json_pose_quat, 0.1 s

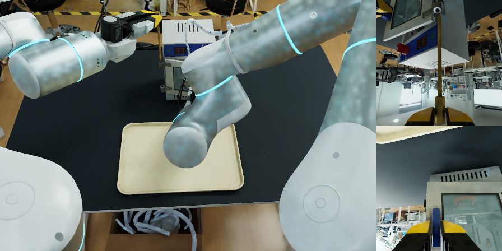R 808 -62 131, 84 -19 -51, 23 97 1, 10. L 856 85 356, 73 -64 -22, 66 75 0, 13. Camera 76 26 857, 62 -3 -79, -4 -100 1
{"right": {"position": [0.808, -0.062, 0.131], "rotation": [0.492, 0.100, 0.863, -0.054], "gripper": 0.010}, "left": {"position": [0.856, 0.085, 0.356], "rotation": [0.583, 0.276, 0.732, -0.219], "gripper": 0.013}}

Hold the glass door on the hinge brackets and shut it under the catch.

{"right": {"position": [0.812, -0.063, 0.129], "rotation": [0.493, 0.100, 0.863, -0.054], "gripper": 0.000}, "left": {"position": [0.856, 0.085, 0.352], "rotation": [0.582, 0.276, 0.733, -0.219], "gripper": 0.000}}
